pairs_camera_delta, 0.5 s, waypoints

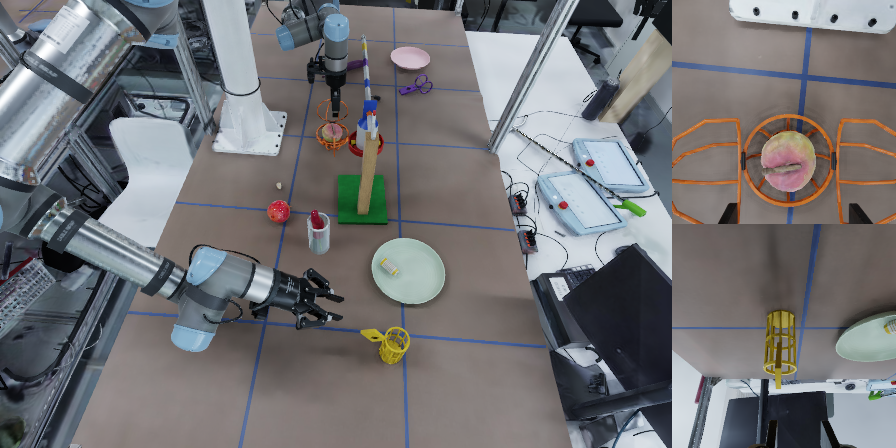R 2 191 794, 83 37 41, 8 -82 57, 40. L -3 -432 1322, -2 57 82, -2 -82 57, 88. Camera 996, 2 -57 -82

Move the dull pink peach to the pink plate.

R: grip=+1 | L: position x=-12 y=+51 z=+73 rotation rx=-0.1 ry=+0.9 rz=+1.4
